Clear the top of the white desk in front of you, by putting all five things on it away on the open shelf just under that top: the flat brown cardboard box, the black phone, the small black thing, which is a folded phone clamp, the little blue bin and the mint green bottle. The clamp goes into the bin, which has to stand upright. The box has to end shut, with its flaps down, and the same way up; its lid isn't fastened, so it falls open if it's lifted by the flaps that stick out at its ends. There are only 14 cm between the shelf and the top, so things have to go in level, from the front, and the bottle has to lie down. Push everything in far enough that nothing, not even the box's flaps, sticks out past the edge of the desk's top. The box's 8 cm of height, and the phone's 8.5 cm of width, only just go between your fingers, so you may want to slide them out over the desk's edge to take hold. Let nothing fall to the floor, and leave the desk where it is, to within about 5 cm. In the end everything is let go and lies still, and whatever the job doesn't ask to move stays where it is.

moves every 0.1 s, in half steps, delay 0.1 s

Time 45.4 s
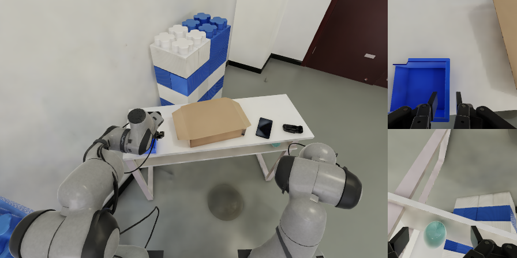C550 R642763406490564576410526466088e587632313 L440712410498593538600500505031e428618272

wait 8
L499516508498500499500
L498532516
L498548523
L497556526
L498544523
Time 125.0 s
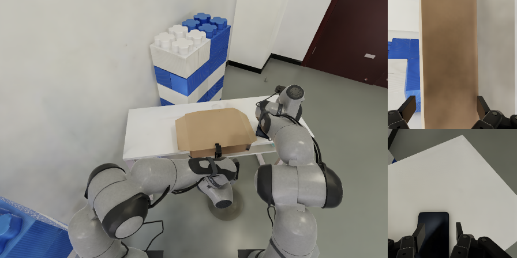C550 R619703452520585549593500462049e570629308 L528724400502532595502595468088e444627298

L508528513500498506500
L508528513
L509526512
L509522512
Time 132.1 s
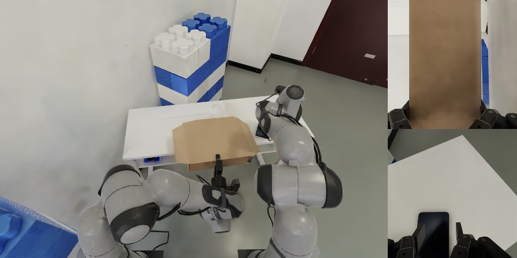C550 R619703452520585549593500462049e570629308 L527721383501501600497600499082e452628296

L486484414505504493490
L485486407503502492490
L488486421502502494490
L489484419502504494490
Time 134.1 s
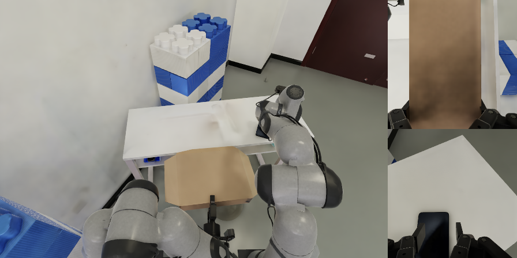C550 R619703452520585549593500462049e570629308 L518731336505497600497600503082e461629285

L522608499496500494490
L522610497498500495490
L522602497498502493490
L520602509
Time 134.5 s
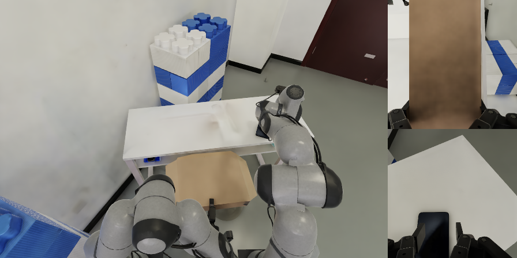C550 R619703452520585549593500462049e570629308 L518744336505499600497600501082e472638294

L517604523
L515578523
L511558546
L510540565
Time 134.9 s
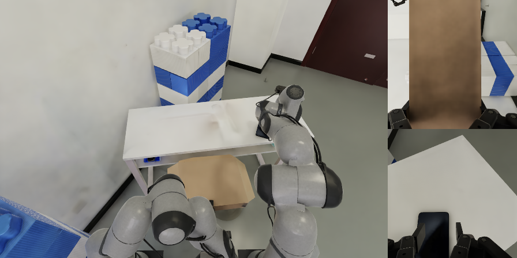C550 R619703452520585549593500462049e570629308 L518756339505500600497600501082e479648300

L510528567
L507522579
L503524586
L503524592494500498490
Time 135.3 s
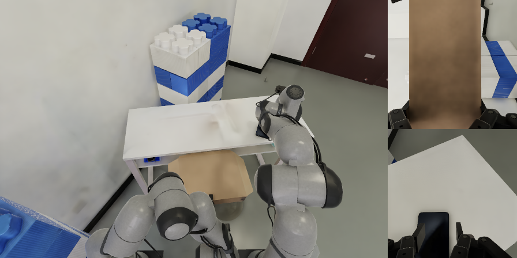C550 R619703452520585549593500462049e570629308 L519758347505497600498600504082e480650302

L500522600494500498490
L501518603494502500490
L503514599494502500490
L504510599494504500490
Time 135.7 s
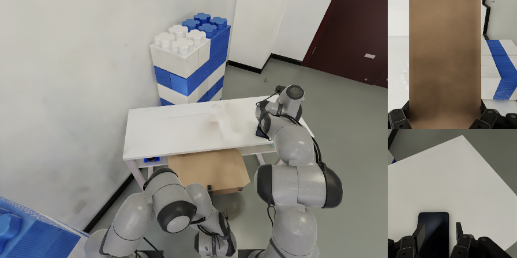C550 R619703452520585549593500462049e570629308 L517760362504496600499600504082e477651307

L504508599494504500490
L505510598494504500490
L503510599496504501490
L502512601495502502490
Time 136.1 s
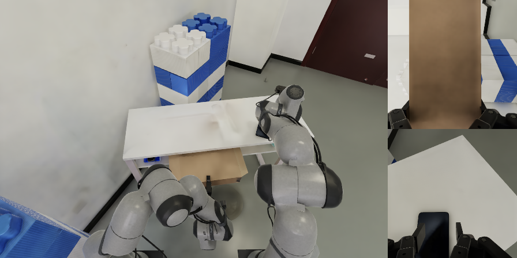C550 R619703452520585549593500462049e570629308 L516760377504497600500600504082e473651311

L503514599495504502490
L502516601493504502490
L501518603494504500490
L501520590494502500490
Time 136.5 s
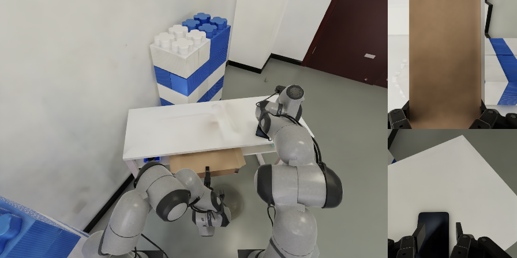C550 R619703452520585549593500462049e570629308 L516760391504496600500600504082e470651314

L500524587494502500490
L503530580495504502490
L505534562495504502490
L503538556495504502490
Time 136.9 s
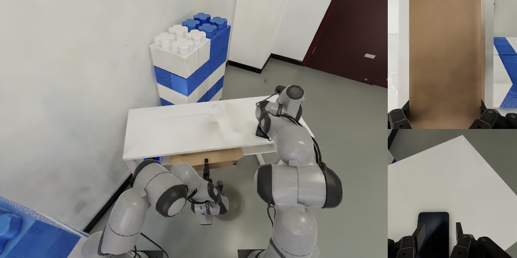C550 R619703452520585549593500462049e570629308 L515759403504496600500600504082e468651317

L503540550493504502490
L504540546493504502490
L503538544493504502490
L503540537495504502490
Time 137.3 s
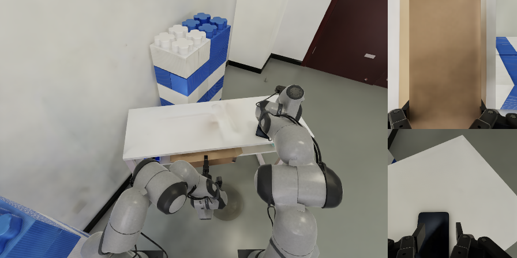C550 R619703452520585549593500462049e570629308 L514760409504497600500600503082e467653319

L504544529495504502490
L504546525495504502490
L504550518493502502490
L505550515494502500490
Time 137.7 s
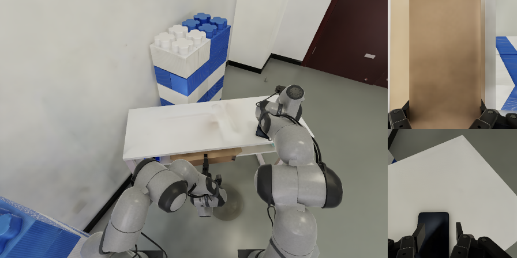C550 R619703452520585549593500462049e570629308 L514762412504496600500600504082e467655320

L504548512494504500490
L504542512496504501490
L503536510496504501490
L503532510
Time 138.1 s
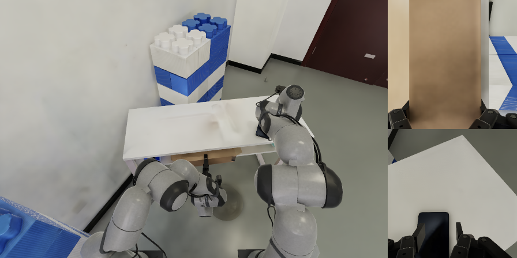C550 R619703452520585549593500462049e570629308 L514764412504497600499600503082e468657321

L503528510
L503526510
L501526509
L501526509
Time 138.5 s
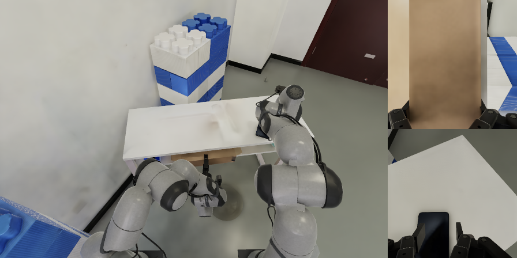C550 R619703452520585549593500462049e570629308 L515765413504497600499600503082e468657321

L498522506
L499512504
L498512499
L499512497
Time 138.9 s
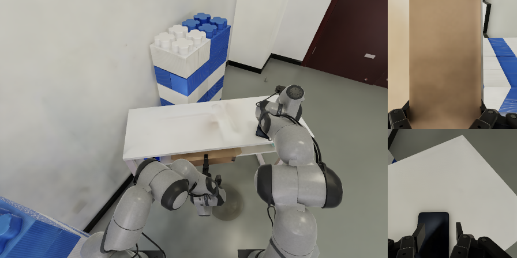C550 R619703452520585549593500462049e570629308 L515766414505497600499600503082e468659322

L499512497
L499512497
L499506497496500499514
L501498498494500498507
L500490500494500500507
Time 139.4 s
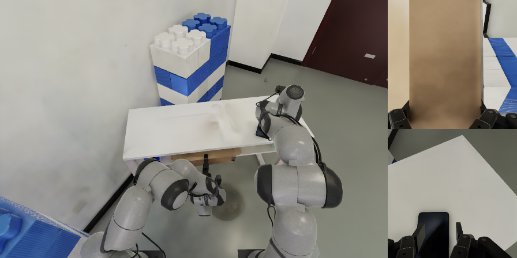C550 R619703452520585549593500462049e570629308 L515766414505498600499600503084e468659322

L500482500494500500500
L498478487
L498478471
L497480456
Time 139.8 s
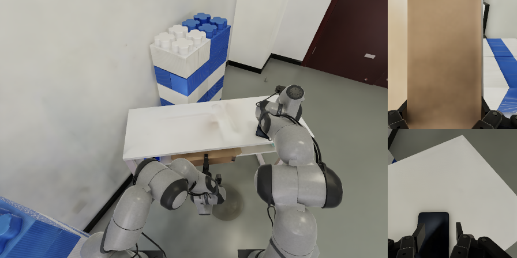C550 R619703452520585549593500462049e570629308 L515766415506499600500600501088e467658322

L493484444
L490482439
L485478435
L483474434
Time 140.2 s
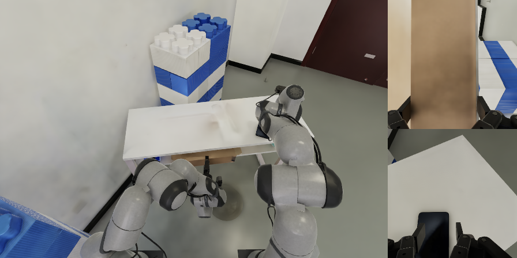C550 R619703452520585549593500462049e570629308 L516767410507501600499600499088e467657322

L482474432
L484474443
L484472456
L484472469504496499460
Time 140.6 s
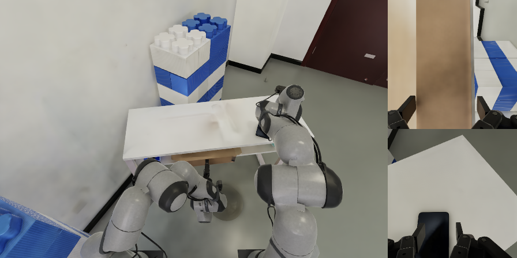C550 R619703452520585549593500462049e570629308 L516768404507502600499600498088e468656320

L483470477504496499460
L484472479503496499460
L484472479503496499460
L488476481503496499463
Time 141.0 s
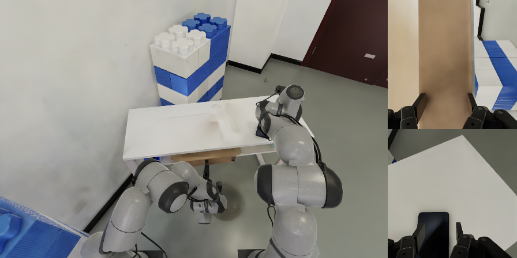C550 R619703452520585549593500462049e570629308 L516767403507502600499600498064e468655320

L495480483503498499473
L500490489503500499484
L499498496500500500494
L499504502
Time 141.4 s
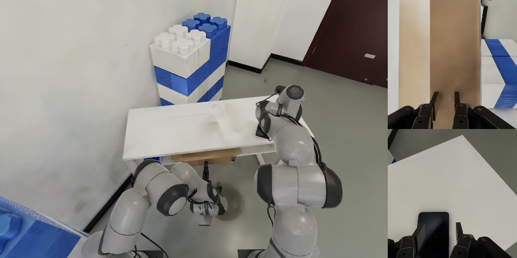C550 R619703452520585549593500462049e570629308 L514764401506500600499600500026e468652317

L498506506
L500506506
L500506506
L500506506
L500506506
L500506506
L500506506
L501506504
L512508513
L525512520
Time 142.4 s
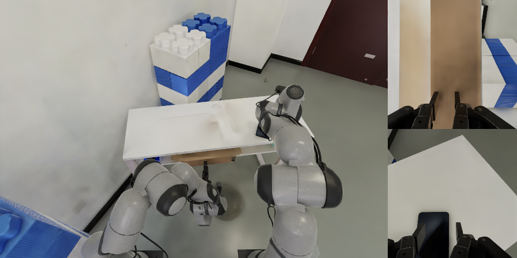C550 R619703452520585549593500462049e570629308 L514763401505500600500600500026e468652317

L535516527
L542520532
L533518544
L525516554
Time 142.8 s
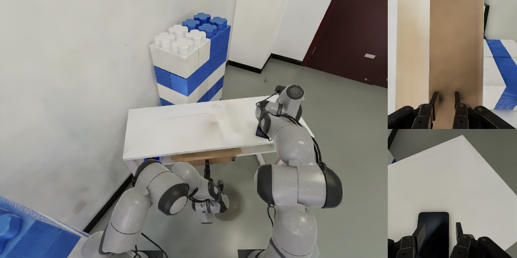C550 R619703452520585549593500462049e570629308 L517764404505500600501600500026e469654318

L514514560
L510512561
L507510556501504504500
L507510539499504504500
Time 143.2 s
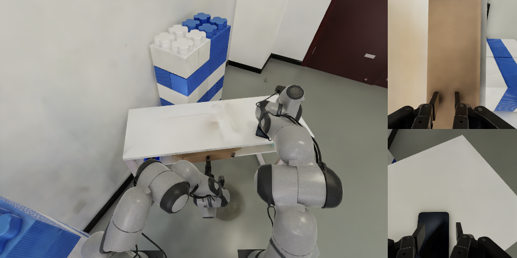C550 R619703452520585549593500462049e570629308 L518764411503500600502600500026e469656320

L509510533498506506500
L511510527498506506500
L511510527500506506500
L509510527500506506500
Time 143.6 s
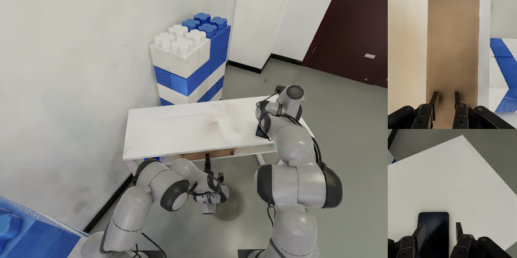C550 R619703452520585549593500462049e570629308 L517764416503500600502600500026e468657321

L509510527498506506500
L508510526498506506500
L508508524499506504500
L508508518499504504500
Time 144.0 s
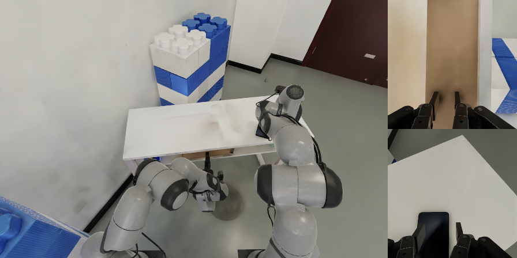C550 R619703452520585549593500462049e570629308 L517765418504500600502600500026e468658322

L510508512501504504500
L512508509498506506500
L511508506498506506500
L511508506498506506500
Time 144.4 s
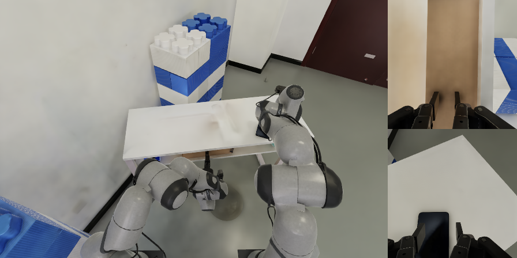C550 R619703452520585549593500462049e570629308 L517765420504500600502600500026e467659323

L509506505501504504500
L505506504
L504504501
hold
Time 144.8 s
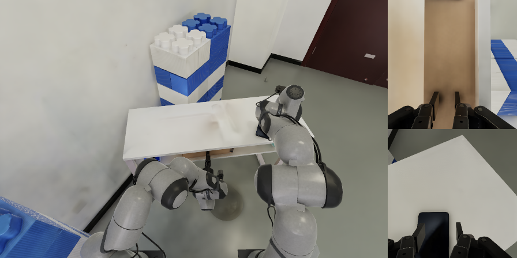C550 R619703452520585549593500462049e570629308 L518766420506500600500600500026e467659323

hold
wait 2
R500516513 L496498477
R499530525 L492498452
R500548542 L487498423
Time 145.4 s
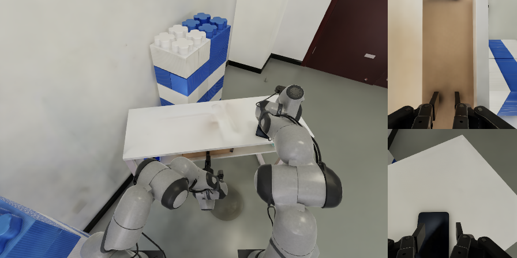C550 R619704452520585549593500462049e570629309 L518766420506500600499600500026e468659323

R499560555 L482494398
R502558558 L481486395
R503558563501496496500 L472474390501498496540
R504554565503494497500 L466464388502496494540
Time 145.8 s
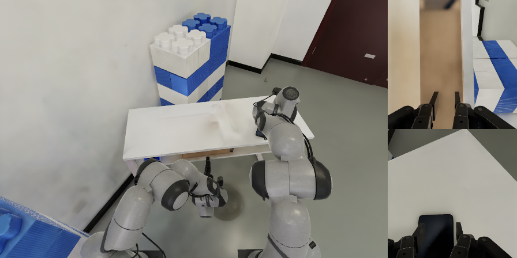C550 R618712457519586547592501461049e568634316 L518769410507502600497600498028e469659322

R505548563503494497500 L461458390504496495540
R508530550504494495500 L467458416504496495540
R507524545506496496500 L468458425504498495539
R503518539505496498500 L466460435504498495529
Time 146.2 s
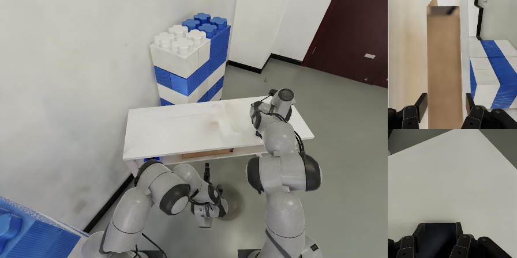C550 R619720463519586547593500462049e568640323 L516768398507502600497600498064e470655318

R500514536505496498500 L465460438504496495519
R501512532505496498500 L466460441504496495509
R502510530505496498500 L470462447504496495500
R501508526505496498500 L475462453506498496500
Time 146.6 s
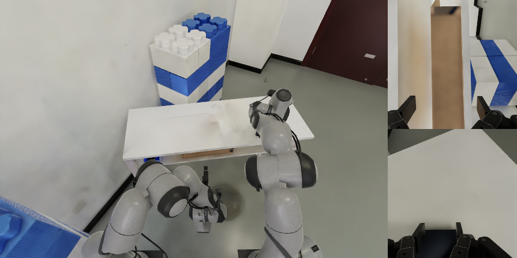C550 R619723467519586547593500462049e568643327 L513767392507503600498600498088e469652316

R502506524505496498500 L475464457506498496500
R503504522505496498500 L476466460506496496500
R501504522504496499500 L476466460504496495500
R501504522504496499500 L478466460504496495500
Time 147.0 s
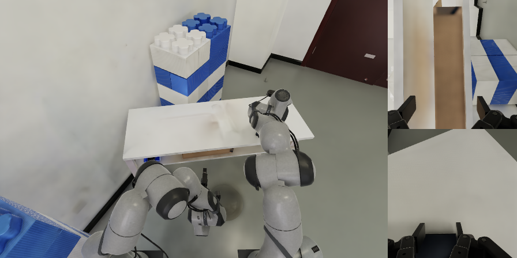C550 R619725469519586547593500462049e568645328 L512766389507502600497600498088e469651315

R501502520504496499500 L481466465504498495500
R501500515505496498500 L483466470506498496500
R500496513505496498500 L484468475506496496500
R498494510505496498500 L485470477506496496500
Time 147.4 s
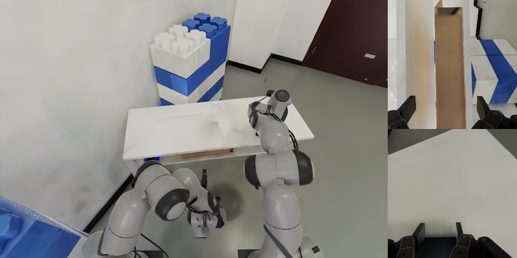C550 R619726470519586547593500462049e568647330 L511765387507503600497600498088e469650314

R498492510504496499500 L484472479504496495500
R500492511504496499500 L486472480504498495500
R499494508 L488476481504498495500
R501496504 L492480487
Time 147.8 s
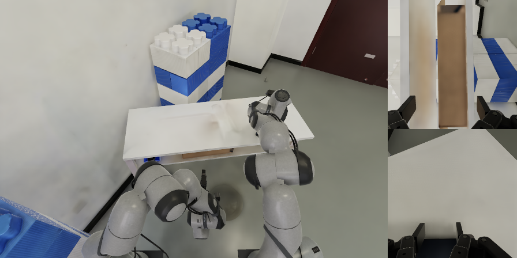C550 R619726471519586548593500463049e569647330 L510764385506501600499600499088e469649313

L496490492
hold
L499502504
L499504504
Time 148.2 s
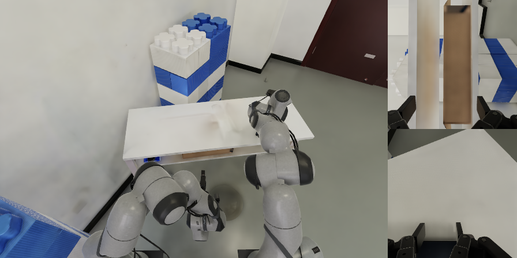C550 R619726471519585549593500464049e569647330 L509761383506500600500600500088e469647311

L499506504
R504516506 L499506504
R508532513 L499506504
R511542517 L499506504
R513548522 L499506504
R510542519 L499506504
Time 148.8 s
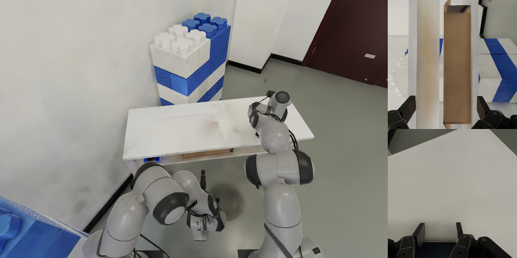C550 R619729472518585549593501464049e570648331 L509761383506500600500600500088e469647311

R507532515 L499506504
R502524511 L501506504
R501520509 L501504504
R499516502 L501504503
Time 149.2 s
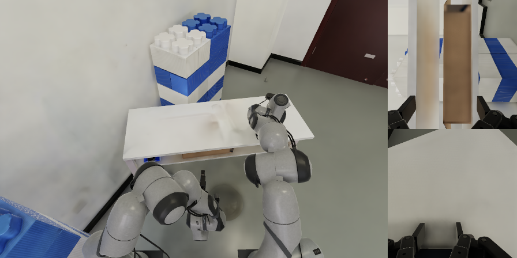C550 R620734473518585549593501464049e570651334 L509761384506500600500600500088e469647311

R497514497 L503504503
R495510485 L504502501
R490508475501498498500 L504502501
R481508459501492498500
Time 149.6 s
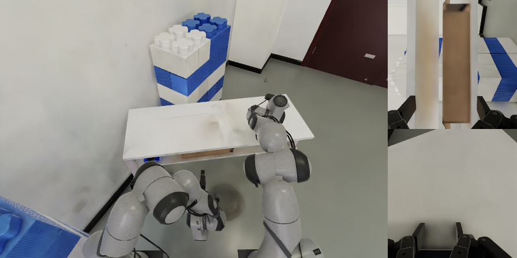C550 R620735474519585550593500464049e570652334 L509762384505500600500600500088e469647311

R471508445498484499500
R461506431497478501500
R455506420495474502500
R452506415494474504500
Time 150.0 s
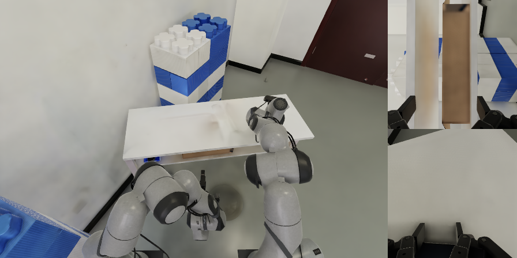C550 R618735471517583553596499471049e570649331 L509762384505500600500600500088e469648311

R454506411494472504500
R454506411494472504500
R455504412495472502500
R457504414495472502500
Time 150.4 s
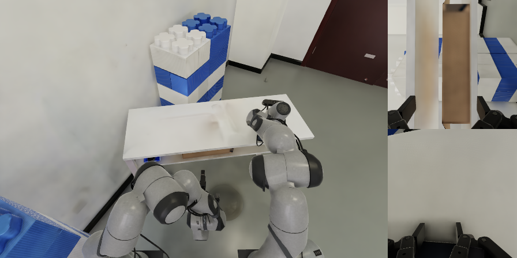C550 R613735464510584554599499484049e573642326 L509762384505500600500600500088e469648311

R456504416496474501500
R468504431497482501500
R477504445497488501500
R486484463497494501500
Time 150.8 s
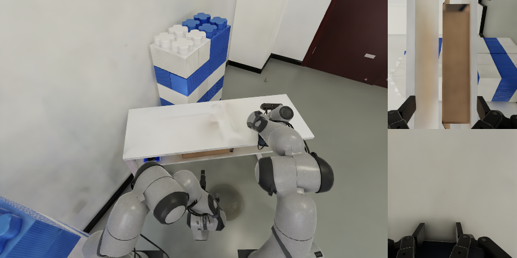C550 R609735458504584554600499494049e575637321 L509762384505500600500600500088e469648311

R492464476
R494432487
R495408492
R498404476496504511522
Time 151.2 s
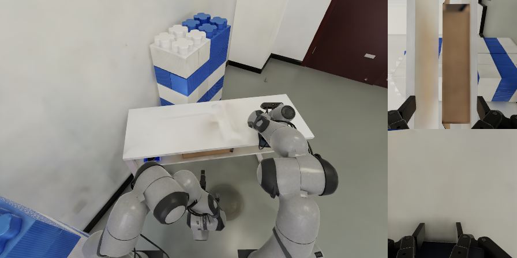C550 R608730457502583555600499497049e576634317 L509762384505500600500600500088e469648311

R500410460497510520522
R502434429499514532519
R503454403502518541510
R500480406500516536500
